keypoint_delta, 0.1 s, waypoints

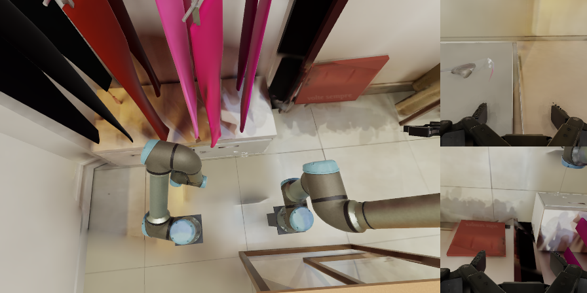R 660 661 294, -4 88 48, -99 2 -14, 88. L -252 1462 467, -4 85 52, -100 0 -7, 88. Camera 1764, 0 95 32, 100 0 0

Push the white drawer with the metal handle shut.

R500500500 L501500504498499499498501499
